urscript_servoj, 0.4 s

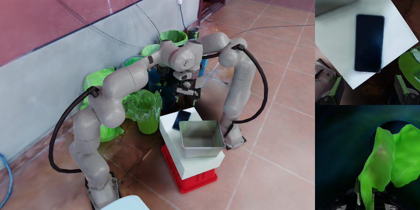R joints 27 6 2 -118 15 116 -28, 448 -170 232, -20 16 -97, 73 -63 -26, 21. L joints -71 14 -12 -76 -6 80 139, 49 -105 434, -18 15 -97, 67 74 0, 88. Camera -581 374 1236, 62 -30 -72, -44 -90 0
servoj([0.4721, 0.0985, 0.0293, -2.0560, 0.2597, 2.0321, -0.4809]) # right
rq_move(195) # right
servoj([-1.2450, 0.2461, -0.2025, -1.3254, -0.1032, 1.3992, 2.4332]) # left
rq_move(0) # left

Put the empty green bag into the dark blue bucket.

servoj([0.4571, 0.0809, 0.0421, -2.0772, 0.2521, 2.0444, -0.4944]) # right
rq_move(255) # right
servoj([-1.2538, 0.3110, -0.2070, -1.2623, -0.0735, 1.3855, 2.4973]) # left
